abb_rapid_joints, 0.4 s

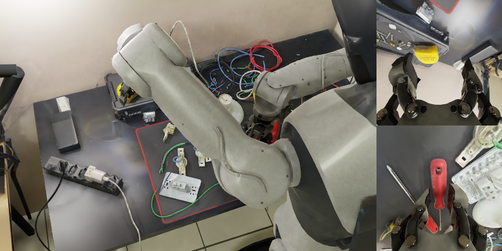R joints -7 -77 -13 -95 -28 -37 62, 278 58 21, -12 17 -98, 81 58 1, 32. L joints -48 -60 78 -85 95 -30 26, 503 389 155, 21 14 -97, -56 83 0, 84. Camera -300 470 1119, 54 -18 -82, -32 -95 0
T_ROB_R: MoveAbsJ [-7.0,-77.0,-13.4,-95.2,-28.1,-36.7,62.1], vmax, fine, tool0;
T_ROB_R: g_MoveTo 32.0;
T_ROB_L: MoveAbsJ [-48.5,-60.3,78.5,-85.3,94.7,-30.3,25.8], vmax, fine, tool0;
T_ROB_L: g_MoveTo 84.3;

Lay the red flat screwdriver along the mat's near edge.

T_ROB_R: MoveAbsJ [-7.4,-77.0,-13.7,-95.2,-28.5,-35.9,62.0], vmax, fine, tool0;
T_ROB_R: g_MoveTo 0.0;
T_ROB_L: MoveAbsJ [-52.8,-57.0,78.8,-90.0,97.1,-32.3,25.2], vmax, fine, tool0;
T_ROB_L: g_MoveTo 84.7;
